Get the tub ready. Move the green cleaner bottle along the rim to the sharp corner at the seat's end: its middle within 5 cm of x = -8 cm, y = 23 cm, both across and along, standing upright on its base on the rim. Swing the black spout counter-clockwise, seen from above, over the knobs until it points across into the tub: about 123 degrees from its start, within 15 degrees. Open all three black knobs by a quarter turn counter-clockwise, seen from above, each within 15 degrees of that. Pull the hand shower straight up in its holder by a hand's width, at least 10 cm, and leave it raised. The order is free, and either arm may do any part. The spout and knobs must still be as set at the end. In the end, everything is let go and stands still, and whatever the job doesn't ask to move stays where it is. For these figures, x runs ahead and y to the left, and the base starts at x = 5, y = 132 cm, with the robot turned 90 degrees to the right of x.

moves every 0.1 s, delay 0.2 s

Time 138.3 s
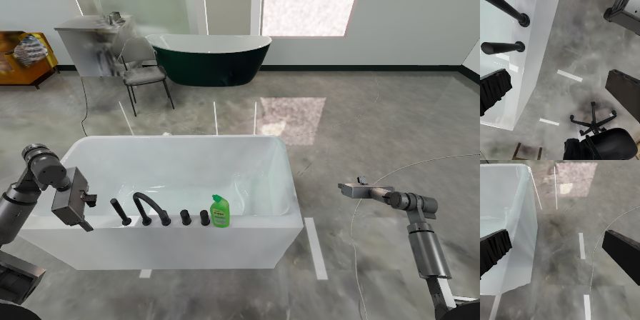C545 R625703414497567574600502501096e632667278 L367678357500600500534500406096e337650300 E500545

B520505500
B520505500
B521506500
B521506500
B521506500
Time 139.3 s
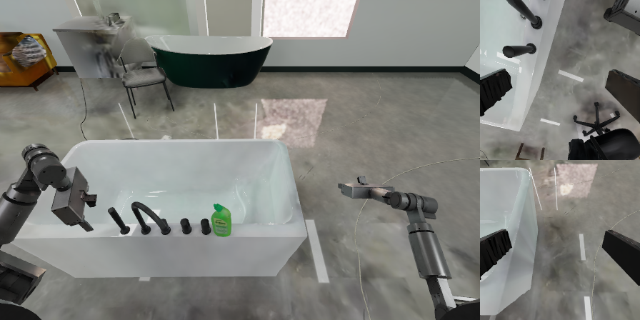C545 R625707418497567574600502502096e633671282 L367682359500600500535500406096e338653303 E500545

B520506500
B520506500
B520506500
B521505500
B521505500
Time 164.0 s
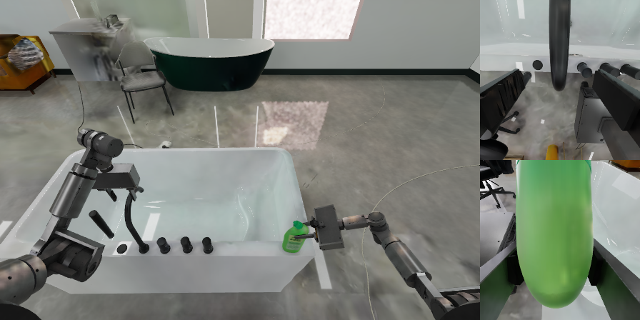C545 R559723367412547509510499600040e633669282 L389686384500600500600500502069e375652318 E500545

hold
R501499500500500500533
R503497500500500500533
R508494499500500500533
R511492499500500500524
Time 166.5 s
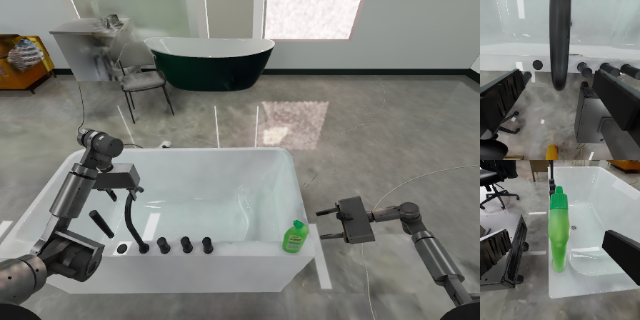C545 R580705365412547508509500600096e648667278 L389686384500600500600500502069e375652318 E500545

R502499500
hold
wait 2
L501500500500501500500e501500500
L503501499500504500500e503501499
L506501497500508500500e505502498
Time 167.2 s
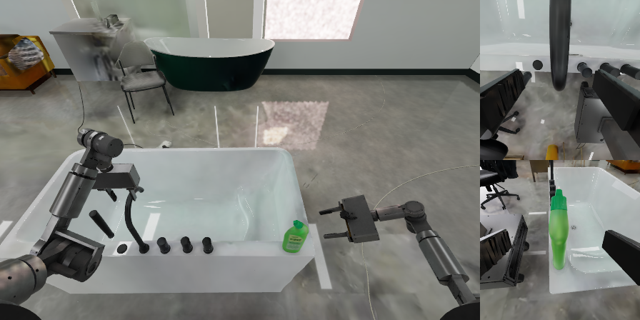C545 R582704365412547508509500600096e650667278 L389686384500600500600500502069e375653317 E500545

L510502496500512500500e508503497
L513503495500516500500e511503496
L515503493500518500500e513504495
L516503493500520500500e515504494
L517504492500522500500e516504493
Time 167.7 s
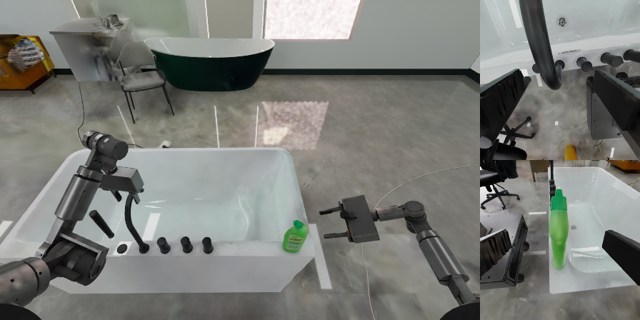C545 R582704365412547508509500600096e650667278 L394687381500600501597500476069e380654316 E500545

L519504490500523500500e517504492
L520503490499524500500e518504492
L520503490499525500500e518503492
L520503489500525500500e518504490
L520502489500525500500e518504489
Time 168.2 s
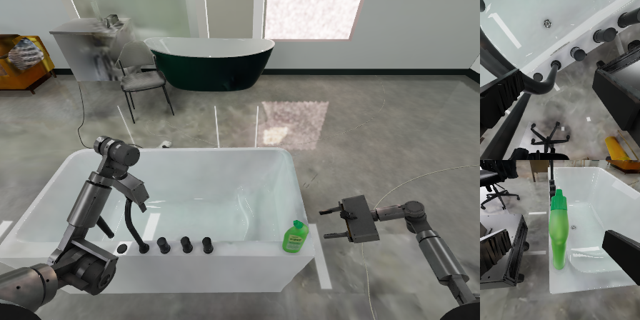C545 R582704365412547508509500600096e650667278 L403688377500600500579500439069e388656312 E500545

L519502489500524500500e517503490
L517502489500522500500e515503490
L516501490500520500500e514502491
L515501491500518499500e514502492
L512501492499515499500e512501493
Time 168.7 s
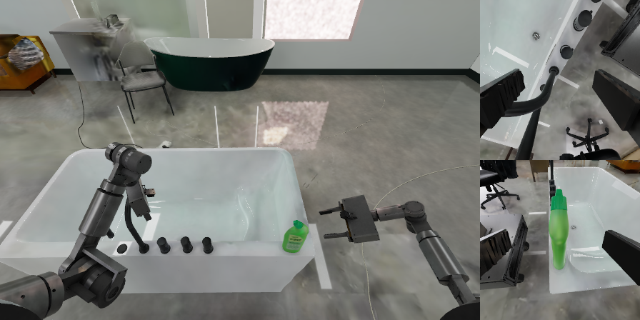C545 R582704365412547508509500600096e650667278 L413689371500600500543501410069e396658307 E500545

L510501493499512500500e509501495
L507500495500509500500e506501495
L504500497500505500500e504501497
L502500499e501501498
hold
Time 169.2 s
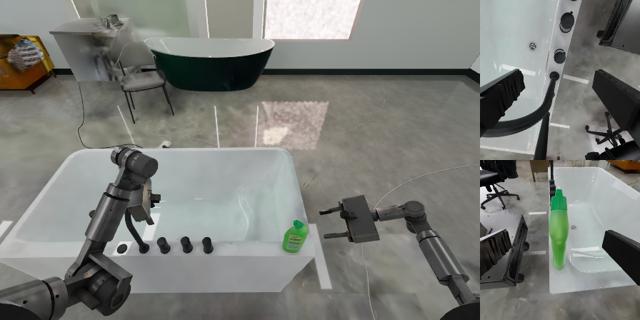C545 R582704365412547508509500600096e650667278 L418689367500600500521500402069e401658304 E500545

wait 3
L500503500500502500500e499501498
L500509501500506500500e498503497
L500517503500511500500e496504495
L500525504500515500500e494505493
L499531503500518500500e493507491
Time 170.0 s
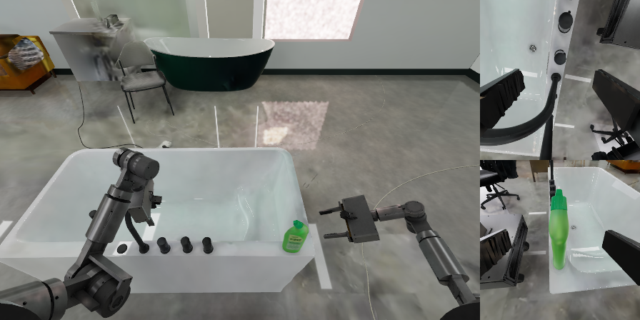C545 R582704365412547508509500600096e650667278 L419693368500600500510500401069e401659302 E500545

L499536502500522500500e492507489
L498540501499524501500e491507489
L496543499499524501500e490507488
L495543497500524500500e490508487
L495542495500524500500e490507487
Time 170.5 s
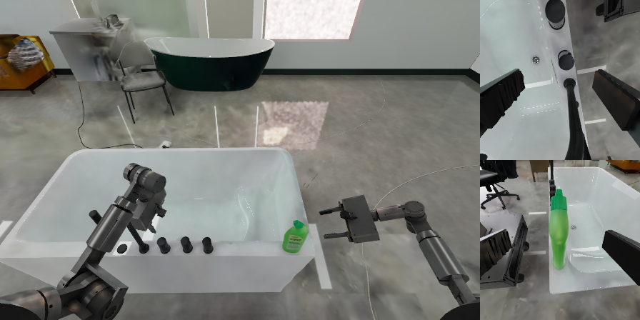C545 R582704365412547508509500600096e650667278 L418714370500600500468500405069e396663297 E500545

L494540494499522500500e491506489
L493535493499519500500e492505491
L494529494500516500500e493504492
L496522495500512501500e495503494
L497513496499506501500e498501497
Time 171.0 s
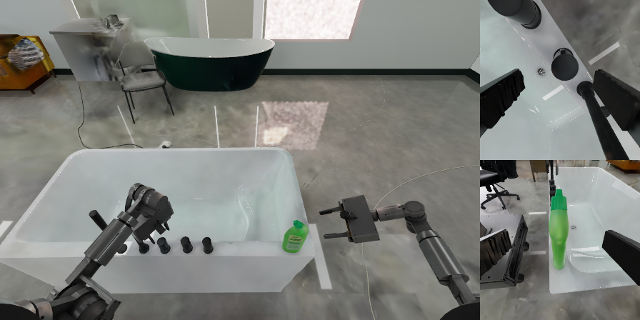C545 R582704365412547508509500600096e650667278 L416732368501600500435501424069e392665292 E500545

L499504498e500501499
hold
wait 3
L500506500500500500495
L500512501501501499495
L499514500501501499495
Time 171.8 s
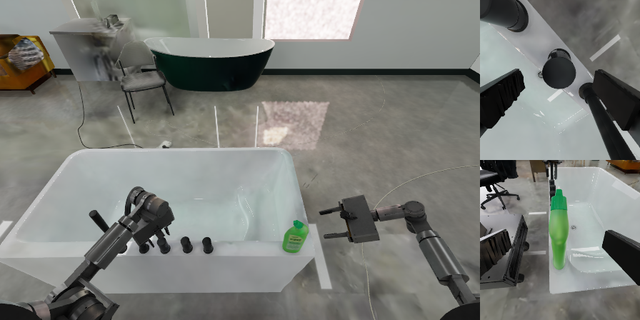C545 R582704365412547508509500600096e650667278 L415738367500600500429500430067e391666290 E500545

L499514499
L500509499
L500509500499500500495
L500513500500500500495
L499513500500500500494
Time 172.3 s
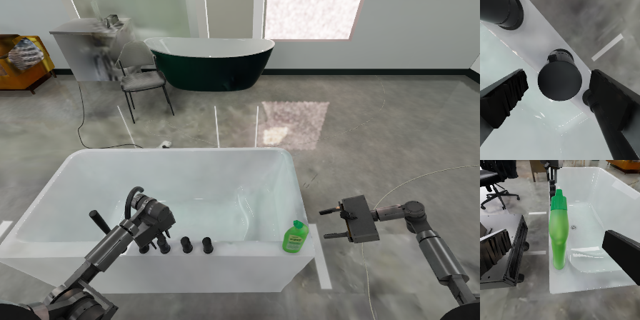C545 R582704365412547508509500600096e650667278 L415745367501600500428500430060e390666290 E500545

L499510499499500501495
L500504500500500500491
L501500500500500500491
L500500499500500500491
L500500500500500500491
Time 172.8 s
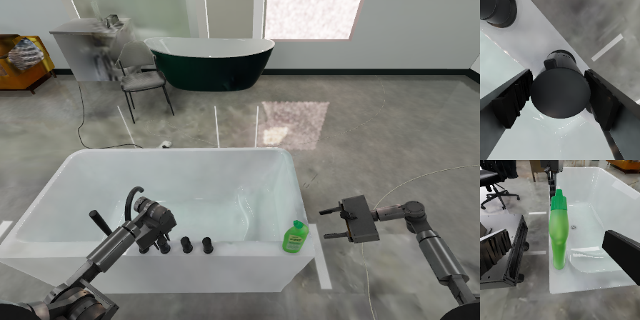C545 R582704365412547508509500600096e650667278 L415749367500600500428500430047e390666290 E500545

L499501499500500500491
L500500500500500500491
L500500500500500500491
L500500500500500500495
L500500500500500500495
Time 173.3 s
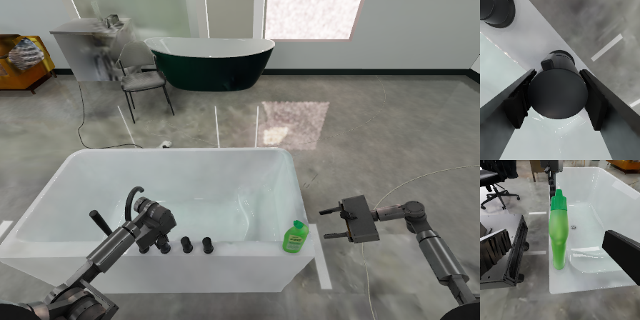C545 R582704365412547508509500600096e650667278 L415749367500600500428500430039e391666290 E500545

L500500500500476500495
L500500500500453500505
L501500500500449499500
L501500500500449499500
L501500500500449500500
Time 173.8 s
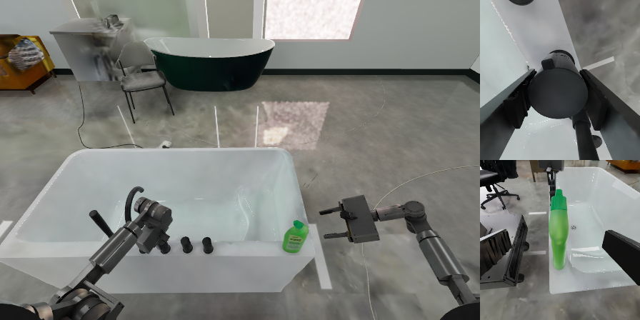C545 R582704365412547508509500600096e650667278 L415749367500600500478500402039e396666288 E500545

L502500500500449500500
L502500500500449499500
L501500500500450499500
L501500500500473500514
L501500500500496500513
